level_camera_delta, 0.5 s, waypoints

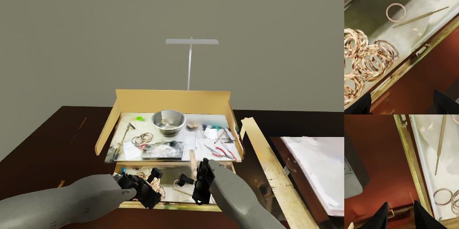R 116 704 397, -9 100 4, 34 0 94, 31. L -85 707 417, 34 87 36, 73 -1 -68, 74. Base. Camera 760, 0 56 83, 100 0 0

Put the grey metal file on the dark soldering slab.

R500499500500499500499 L500499500500500500499 B525500500
